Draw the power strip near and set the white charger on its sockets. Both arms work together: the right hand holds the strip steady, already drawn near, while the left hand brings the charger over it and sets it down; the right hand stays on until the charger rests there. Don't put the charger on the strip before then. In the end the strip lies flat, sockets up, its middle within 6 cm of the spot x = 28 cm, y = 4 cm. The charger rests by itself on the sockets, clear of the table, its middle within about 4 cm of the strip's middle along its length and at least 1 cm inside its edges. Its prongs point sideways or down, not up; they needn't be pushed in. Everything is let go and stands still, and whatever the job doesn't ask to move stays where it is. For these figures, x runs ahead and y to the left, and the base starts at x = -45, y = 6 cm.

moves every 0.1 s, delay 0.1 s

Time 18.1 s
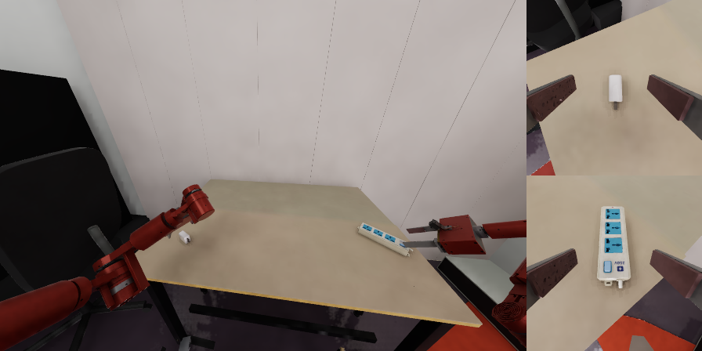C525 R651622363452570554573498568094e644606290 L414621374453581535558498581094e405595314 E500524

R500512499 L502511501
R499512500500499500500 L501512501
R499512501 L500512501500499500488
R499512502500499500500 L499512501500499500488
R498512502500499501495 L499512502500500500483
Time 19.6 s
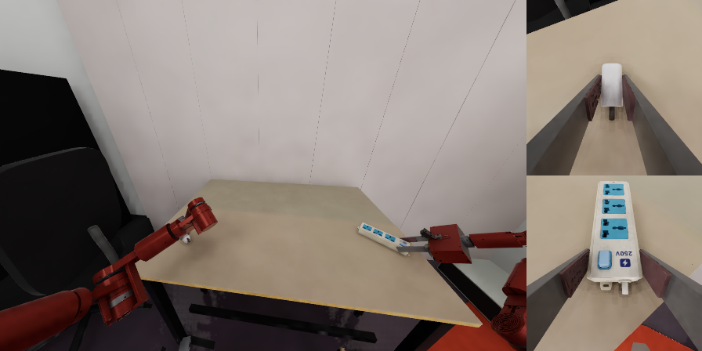C525 R650634365450569553572499569057e642611287 L413633375453581534558499582024e405602311 E500524

R496499499 L501493500
R492499498 L502488500
R491500498500499500490 L502488500
R489500497 L503489500
R487500497 L504490500500502500490
R486500497500499500490 L504491500500503500490
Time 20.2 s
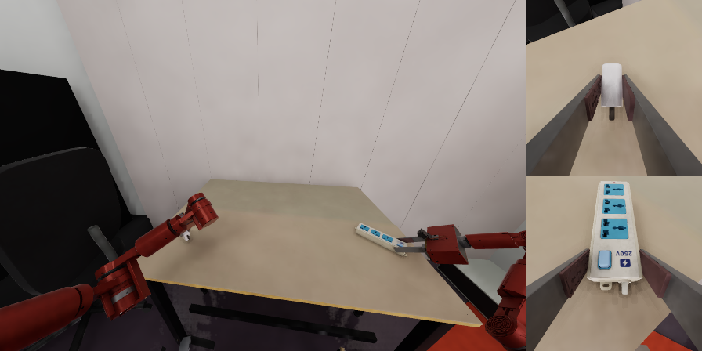C525 R646634364450569553572498570057e639613287 L414628375453581535558499581024e407599312 E500524

R487500497 L504492500
R487500497500499500490 L506492499500503500490
R486500497 L507492499500505500490
R486499497500498500490 L506492500500505500490
R487500497e497505496 L506493500500505500490
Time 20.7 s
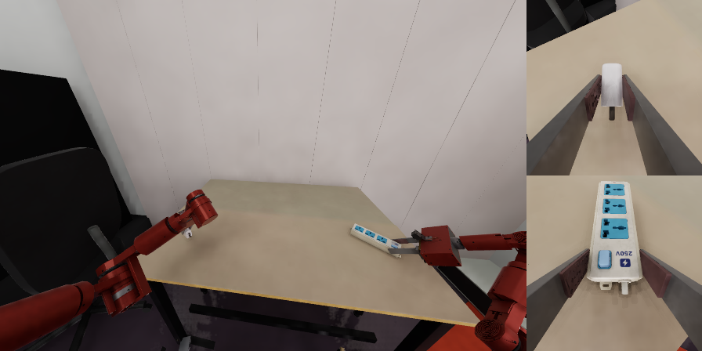C525 R638634363449569552570498571057e634617286 L418624375456581538564499577024e407598313 E500524

R487500497e496506496 L507494499500506500490
R486499496 L508494499500507500490
R486499497500499500490 L508494499500507500490
R487500497 L507494500500507500490
R487500497500499501490 L507495500500507500490e503504498
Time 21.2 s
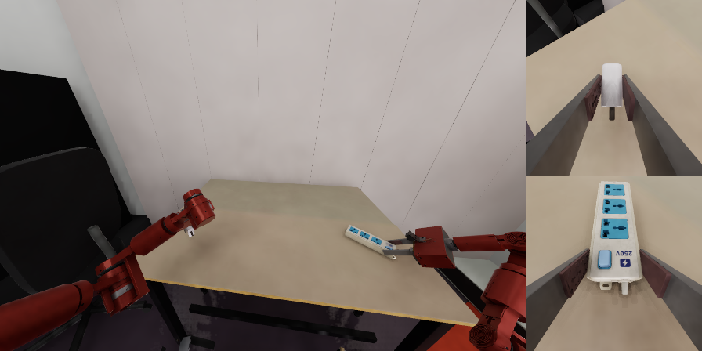C525 R632634361449569551569498572057e631619286 L421621375461581543573499569024e407597313 E500524

R486500497 L508495499500507500490e504505498
R486499497499499500490 L509495499501507500490
R487500497 L508496499500506500490
R487500497500499500490 L509496499500506500490
R486499496 L509496499500507500490
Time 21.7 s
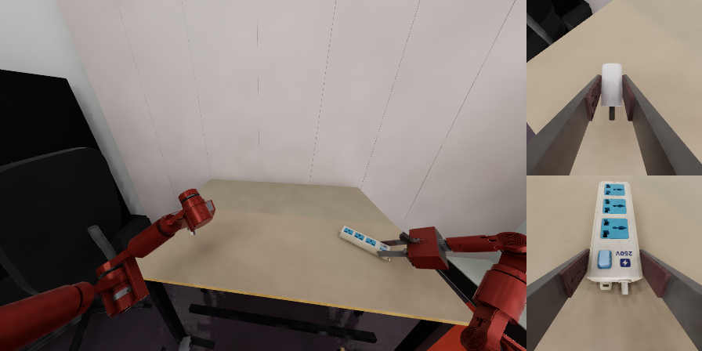C525 R624634360448569550568498573057e627622285 L426618374467581548582499558024e407598313 E500524

R486499497500498501490 L509496498500508500490
R487500497 L508496498500507500490
R487500497 L508497499500507500490
R486499497 L509497499500507500490e504504498
R486499497500499500490 L510497498500507500490e505505497
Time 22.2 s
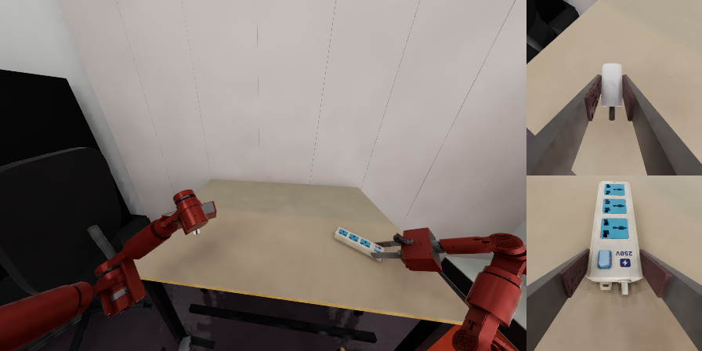C525 R617634358446568549567499574057e623624285 L431616374474581553589499545024e406598313 E500524

R487500497 L509497498500507500490
R487500497 L508497499500507500490
R486499497500499500490 L509497499500507500490
R486499497 L510497498500507500490
R487499497500499500490 L509498498500506500490
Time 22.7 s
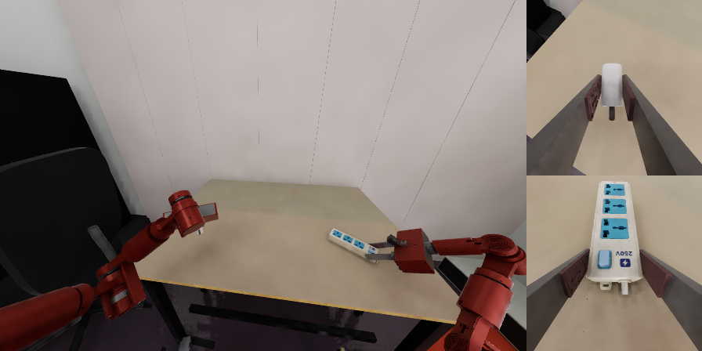C525 R611634357446569549566498575057e618626284 L436615373481581555594499534024e407599312 E500524

R487500497499498500490 L508498498500507500490e504505497
R486500497 L509497498500508500490e504505497
R486499497e496504495 L510498498500507499490
R487499497e497504495 L509498499500506500490
R488500497500499500490 L509498498500506500490
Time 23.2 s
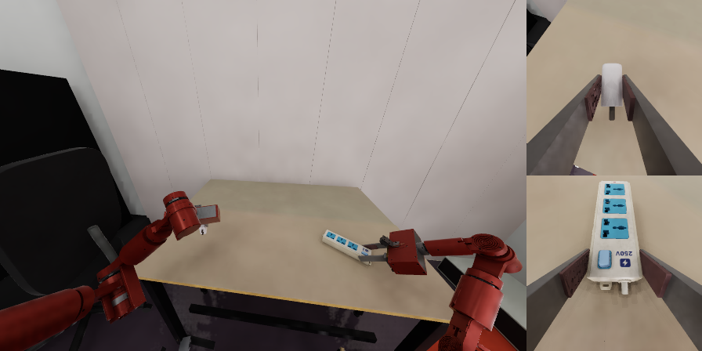C525 R603634355445569547564499577057e615627283 L440614372488581558598499522024e407601312 E500524

R487500497 L509498498500507500490
R486500497500499500490 L509498498500508500490
R487499497 L509498498500507500490
R487499497500499501490 L509498498500507500490e504504498
R486500497 L509498498500507500490e505504497
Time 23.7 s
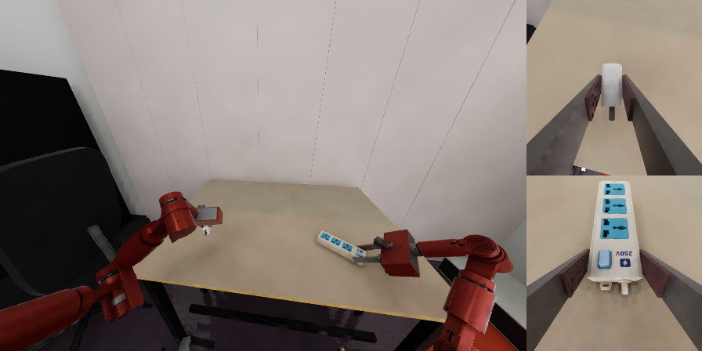C525 R596634353444569546563499578057e611629282 L446613371497581559600500506024e407601312 E500524

R486500496500499500490 L510499498500507500490
R487499497 L509499498500507500490
R487499497500499500490 L509499497500507500490
R486500497 L509499497500507500490
R486500497499499500490 L510499498500507500490
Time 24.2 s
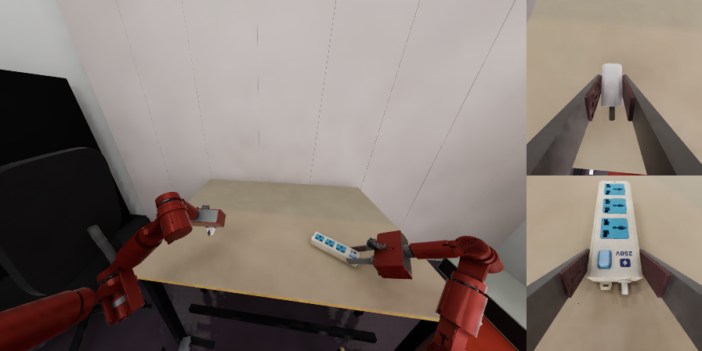C525 R590634352443569546562498579057e607630281 L451613370504581559600499494024e408602311 E500524

R487499497 L509498498500506500490
R487499497500499500490 L509498498500507500490
R487500497 L509499498500508500490
R487500497500499501490 L509499497500507499490e502503498
R487500497 L509499497500506500490e504503498
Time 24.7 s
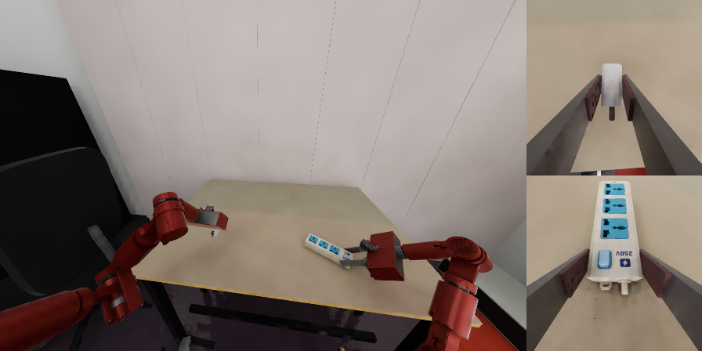C525 R583634350443569544560499580057e602631280 L456613369512581558598500480024e407602311 E500524

R487499497500499500490 L509499497500506500490
R486499497 L509499498500507500490
R486500497500499500490 L509500497500508500490
R487500497 L509499497500507500490
R488499497 L509499497500507500490
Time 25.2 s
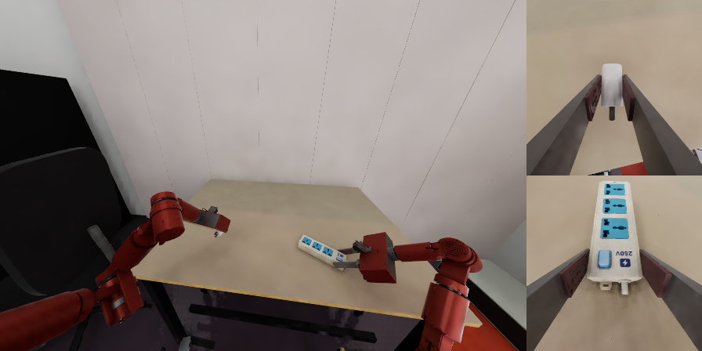C525 R575634349442569543559499581057e598632279 L461612367519581556595500467024e407603311 E500524

R487500497500499500490e498501497 L509499497500507500490
R486500497e499501497 L509499497500507500490
R487499497500499500490 L509499498500507500490
R488499497 L509499498500507500490
R487500497499499500490 L509499497500507500490
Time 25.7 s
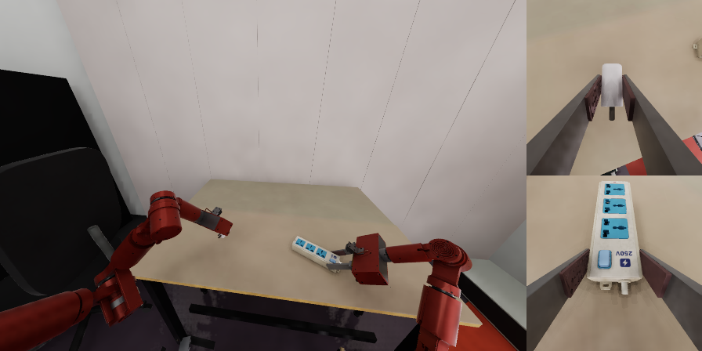C525 R568634347441569542557499582057e595633277 L467612365528581552588500453024e406602311 E500524

R486500497 L509500496500507500490
R487500497500499500490 L509500497500506500490
R487499497 L509499497500507500490
R487499497500499500490 L509499497500507500490
R487500497 L509500497500507500490
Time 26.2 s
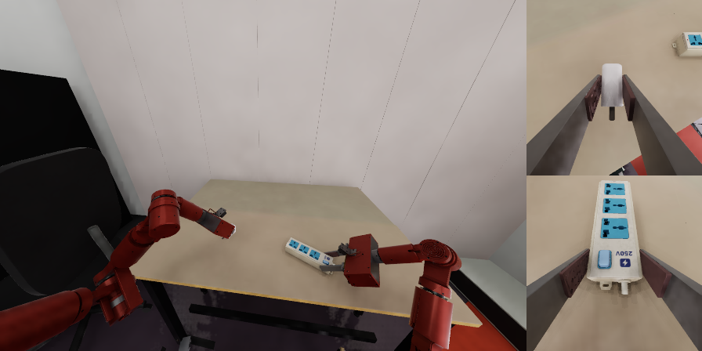C525 R561634346441569541556499583057e591633276 L471612364534581548582500443024e406602311 E500524

R488500498e499501497 L509500497500507500490
R487499498500499501490e500501497 L508499497500507500490
R486500496 L509499496500507500490
R486500497500499500490 L509500496500507500490e504501499
R487499497 L509500497500507500490
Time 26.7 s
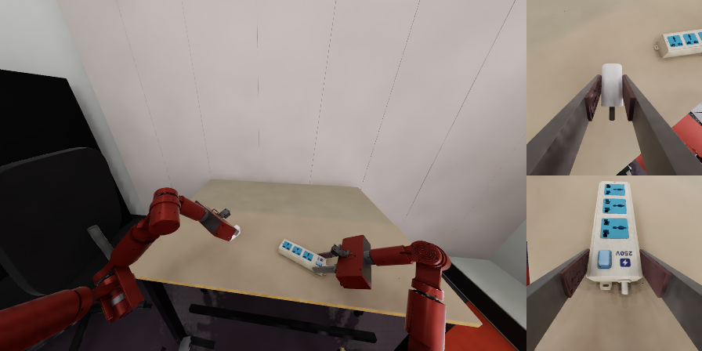C525 R553634344439569540554499584057e589634274 L476612362540581543573501431024e406601311 E500524

R488499497 L509500497499507499490
R487500497500499500490 L509499496500507499490
R487500497e502501499 L509500496500507500490
R487500497499499500490e504501499 L508500497500506500490
R493500498 L504499498500503500490
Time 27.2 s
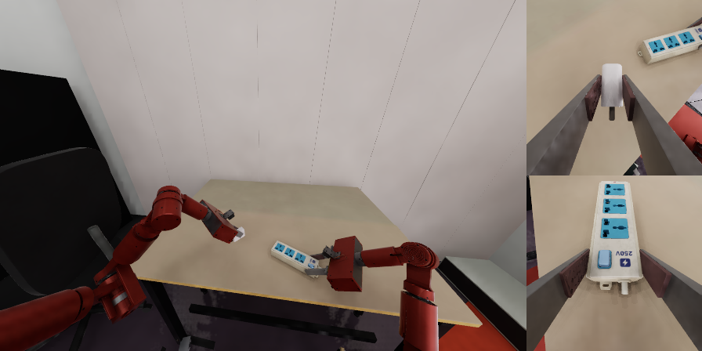C525 R547634343439569539553499585057e586634273 L480613360545581537564500423024e406601311 E500524

R494499499 L504500498500503500490
R491500498 L506500498500503500490
R491500497500499500490 L506500497500503500490
R492499498e504501499 L506500497500503500490
R492499499e506501500 L505500498500503500490
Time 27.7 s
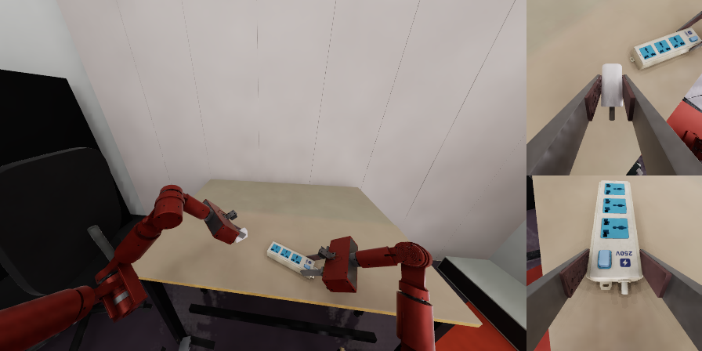C525 R542634341438569538552499586057e586634273 L483613359548581534559499419024e407601311 E500524

R493500499 L504499498
R496500499 L503499499500502500490
R496500499 L503500499
R495499499500499500490 L503500498
R495499499 L503499499
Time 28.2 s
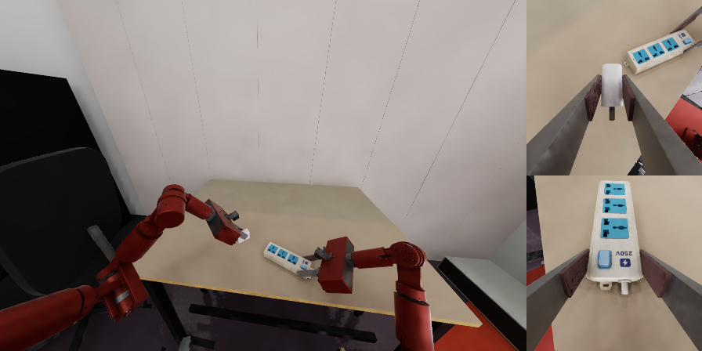C525 R540634341438569538552499586057e586634273 L485613358549581533556499417024e408601312 E500524

R496500499e506501500 L503500499500501500490
R496500498e508501500 L503500499
R497499499 L502499499e497496502
R497500499 L502499499e496495502
R497500500 L502500499500501500490
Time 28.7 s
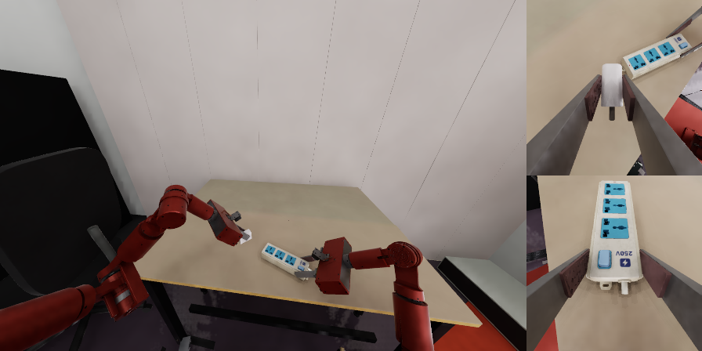C525 R537634340438569538551499586057e588635273 L487613358549581532556499417024e408600312 E500524

R498500500
R498499499 L501499499
R498500499 L502499499
R498500499e506500501
R498499499e507500502 L501500499500501500490
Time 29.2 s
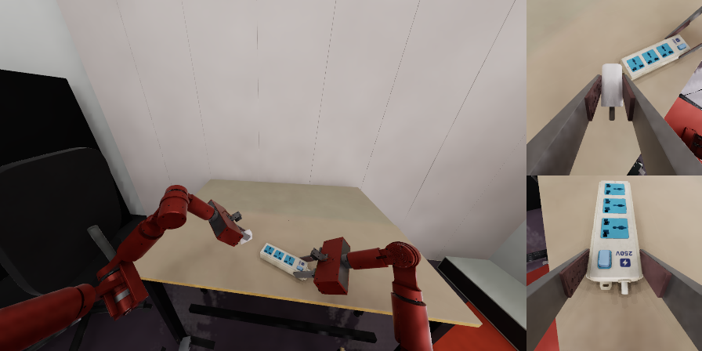C525 R536634340438569538551499586057e587635273 L488613357550581532555499416024e408600312 E500524

R498500500500499500490 L502500499
R498500500
R498499499 L501499499
R497500499 L501500499
R497500499 L502500500
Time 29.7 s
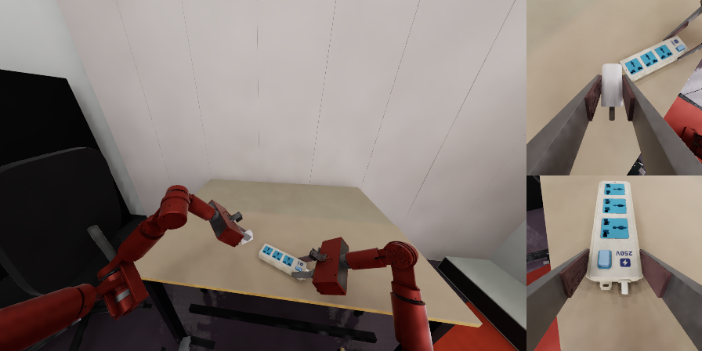C525 R535634340438569537550499586057e589635273 L488613357550581531554499416024e408600312 E500524

Le497496502
Le496496502
hold
hold
hold
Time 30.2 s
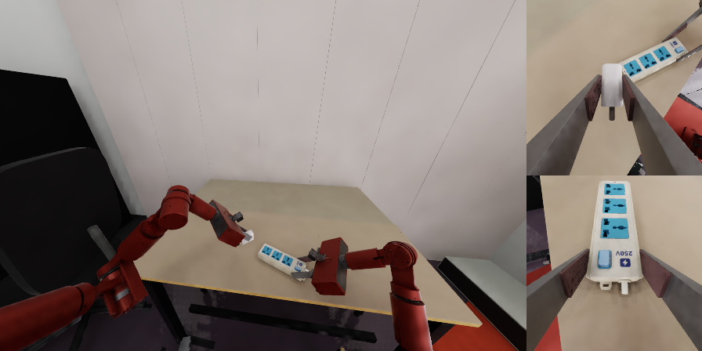C525 R535634340438569537550499586057e588635273 L489613357550581532554499416024e408599313 E500524

L505500498500501501490
L510501497
L512501497
L512501498
L513501497
L513501497
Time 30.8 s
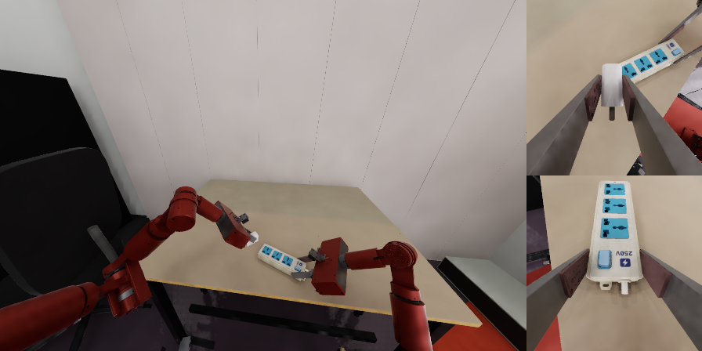C525 R535634340438569537550499586057e588635273 L494614355549581531553500416024e412598313 E500524

L512501497
L512501497
L512501498
L512501497
L513502497
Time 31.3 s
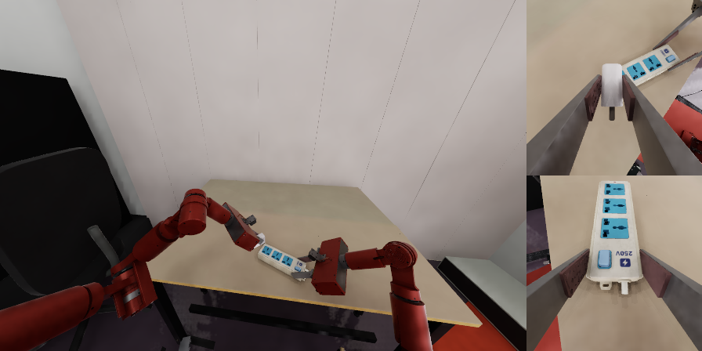C525 R535634340438569537550499586057e588635273 L501615354549581531553500416024e417598313 E500524

L513502498
L512502497e505496501
L512502497e505496501
L512502497
L512502497
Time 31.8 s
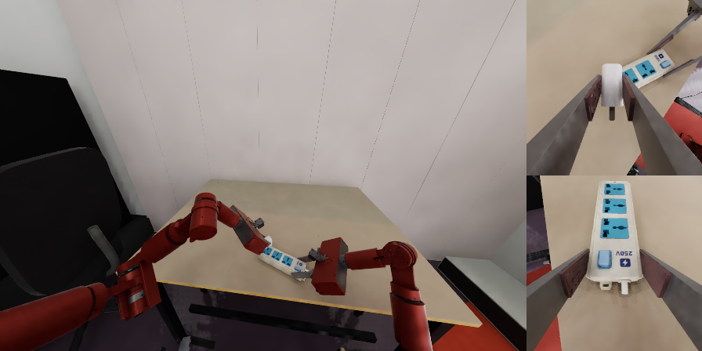C525 R535634340438569537550499586057e588635273 L508617352549581531554500416024e421597312 E500524

L512503497
L512503498
L512503498
L511504497
L511505497
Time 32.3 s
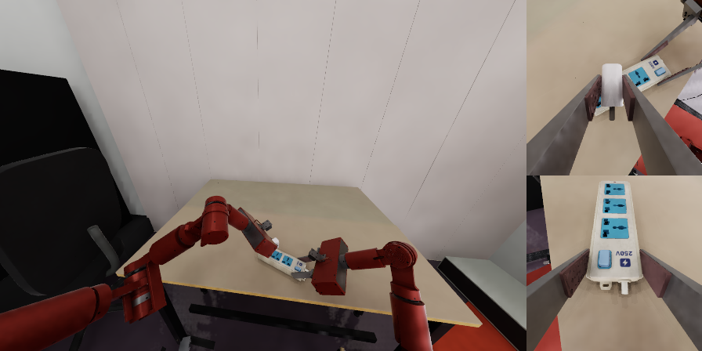C525 R535634340438569537550499586057e588635273 L515618351549581531553500416024e426597312 E500524

L511505498
L509507498
L507510498
L503508499
L501506500
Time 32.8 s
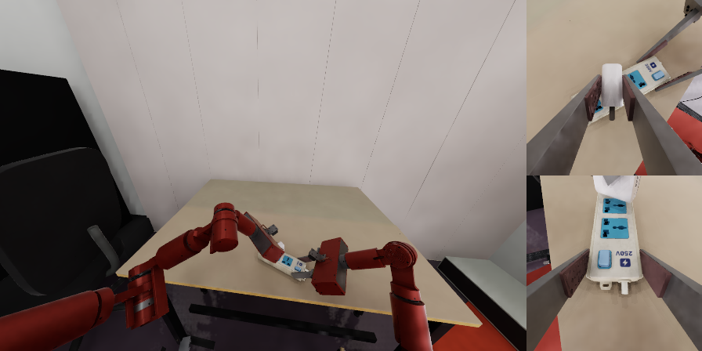C525 R535634340438569537550499586057e588635273 L519622350549581531553500415024e428599310 E500524

L500505500
L500503500
L500501500500500500527
L500500500500500500527
L500500500500500500519
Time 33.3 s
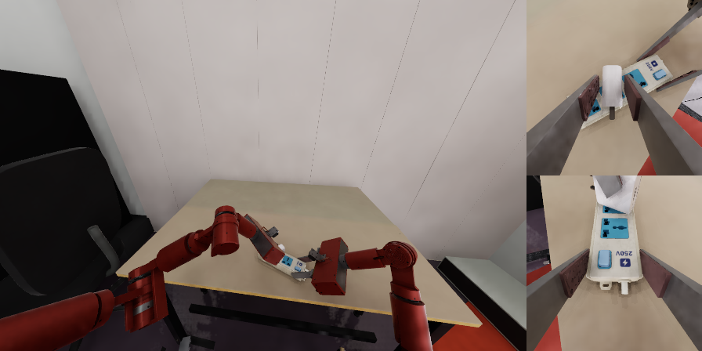C525 R535634340438569537550499586057e588635273 L519624350550581531553500415041e428600310 E500524

hold
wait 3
L499493500
L498488499
L498486499
L499486499
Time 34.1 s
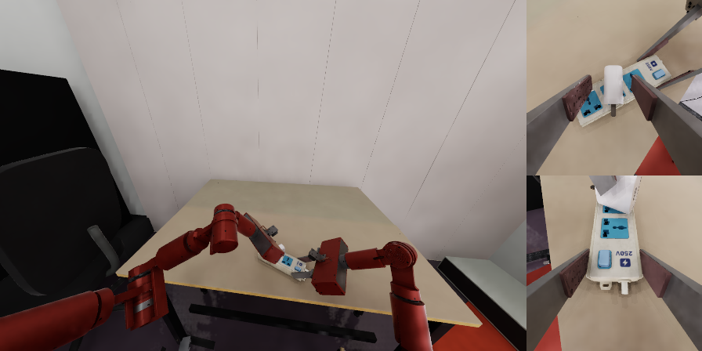C525 R535634340438569537550499586057e588635273 L518622350549581531554500416051e428599310 E500524

L499486499
L498486499
L498486499
L499486498
L499492499
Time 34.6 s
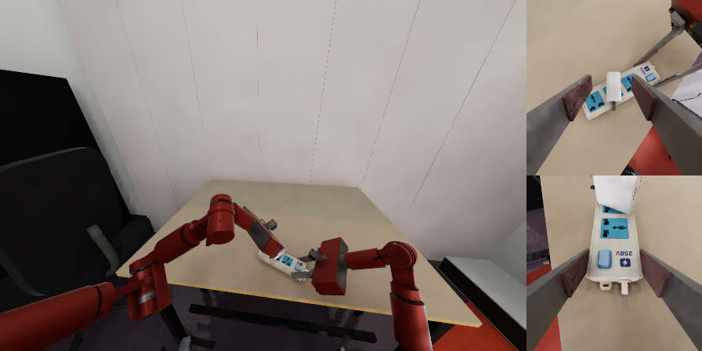C525 R535634340438569537550499586057e588635273 L517614349549581531554500416051e429595312 E500524

L500497500
hold
hold
R500500500500500500530
R500500500500500500530
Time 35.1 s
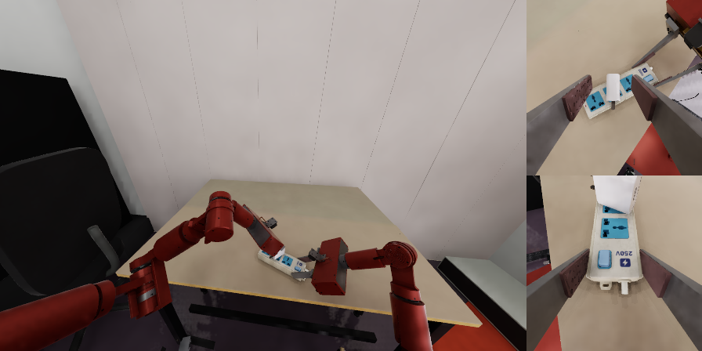C525 R535634340438569537550499586064e588635273 L517613349549581531554500416051e429594312 E500524

R500499500500500500522
hold
hold
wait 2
R501494500 L499495499
R502488499 L498490499
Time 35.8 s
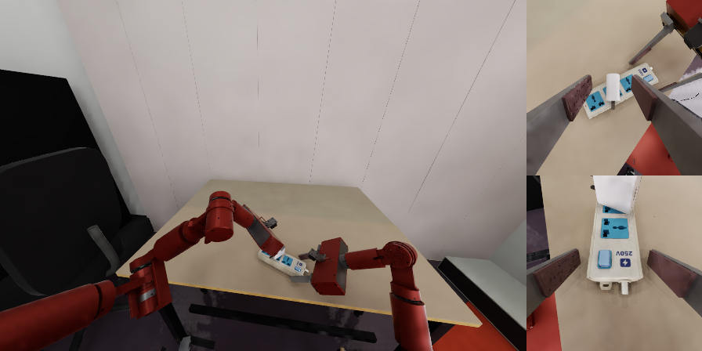C525 R535634340438569537550499587086e588634273 L517613349549581531554500416051e429593313 E500524

R503486499 L499488499
R503486499 L499488499
R502486499 L499488500e496487506
R502486499 L498488499e495486506
R502486499e506493513 L498488499
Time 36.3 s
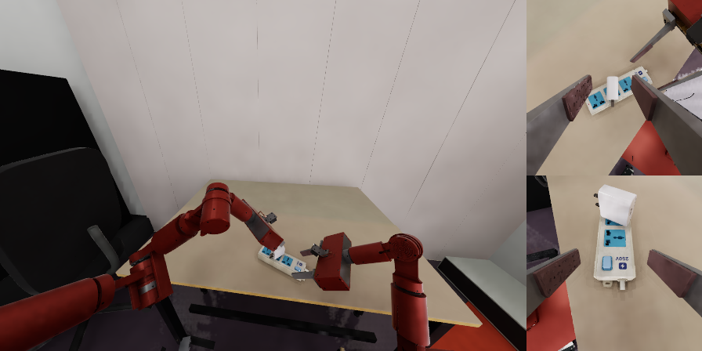C525 R536627339438569537550499587086e588632279 L517607348550581531554499416051e430589314 E500524

R502486499e507493513 L498488500
R503486499 L498488500
R503486499 L499488499
R502492499 L500493499
R500498500 L500498500
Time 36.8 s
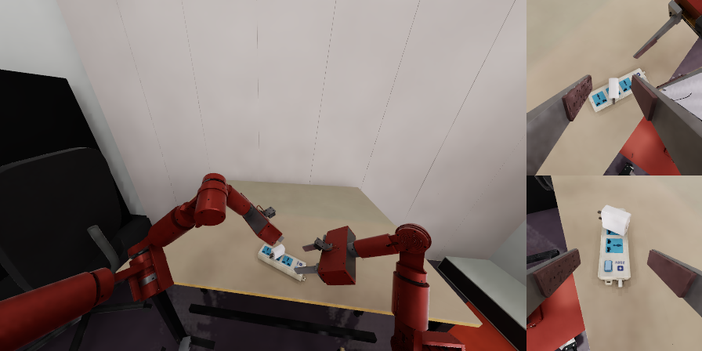C525 R537620339438569537550499587086e589628285 L516601348549581531554500416051e429585316 E500524

hold
hold
hold
hold
hold
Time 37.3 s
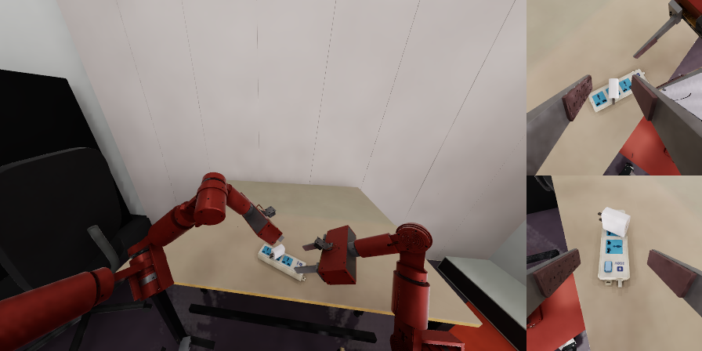C525 R537619339438569537550498587086e589628285 L516601348549581531554500416051e430584316 E500524

hold
hold
hold
hold
hold
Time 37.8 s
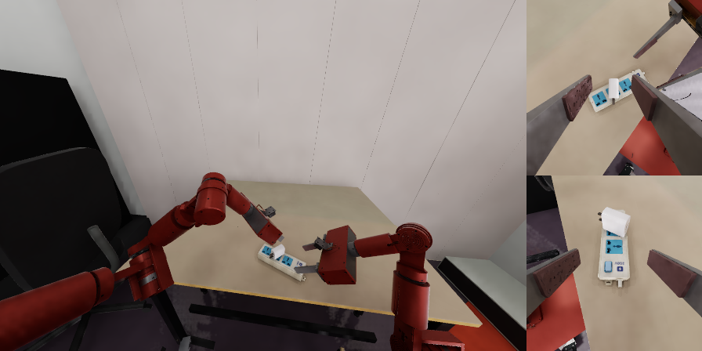C525 R537619339438569537550498587086e589628285 L516601348549581531554500416051e430584316 E500524

hold
hold
hold
hold
hold
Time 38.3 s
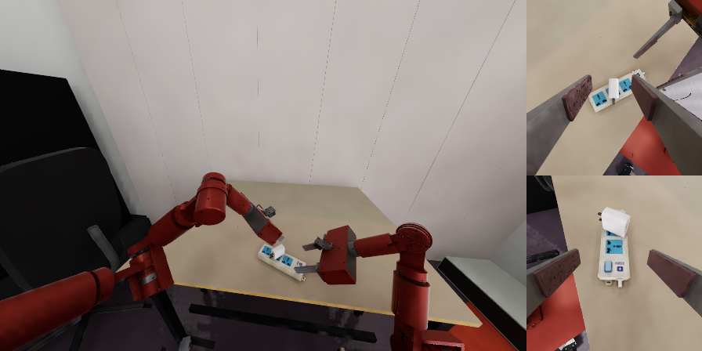C525 R537619339438569537550498587086e589628285 L516601348549581531554500416051e430584316 E500524

done
